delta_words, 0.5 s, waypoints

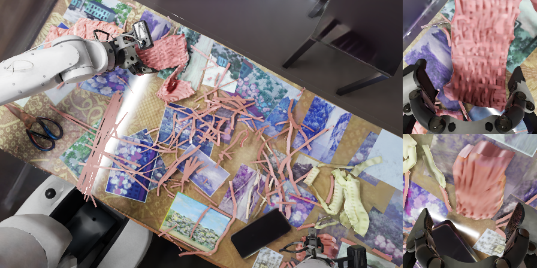R 327 829 -295, 36 93 4, 6 2 -100, 113. L -156 844 292, 63 70 33, 32 14 -93, 110. Camera 879, 0 100 5, 100 0 0

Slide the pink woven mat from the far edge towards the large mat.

R right 17 down 10 near 8 cw 3 open 1 L right 0 tipaway 0 open 1
